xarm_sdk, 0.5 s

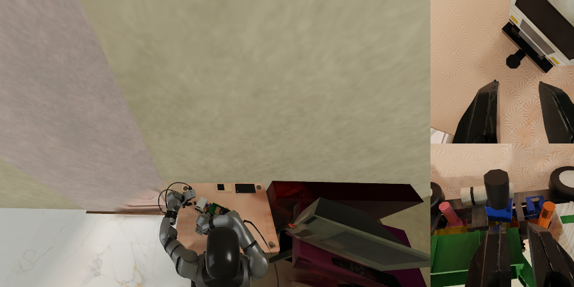R 264 77 84, 43 -12 -90, 43 90 9, 16. L 347 191 78, 18 -46 -87, -93 -37 0, 28. Camera -55 50 1145, 64 0 -77, 2 -100 2
right.set_servo_cartesian([263.9, 76.5, 84.5, 174.5, 25.7, 151.8])
right.set_gripper_position(168)
left.set_servo_cartesian([346.7, 190.9, 77.8, 180.0, -29.7, -68.2])
left.set_gripper_position(300)

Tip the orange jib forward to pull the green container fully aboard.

right.set_servo_cartesian([248.7, 80.4, 106.3, 175.0, 25.3, 151.6])
right.set_gripper_position(421)
left.set_servo_cartesian([347.2, 191.1, 78.3, 180.4, -29.7, -68.2])
left.set_gripper_position(305)
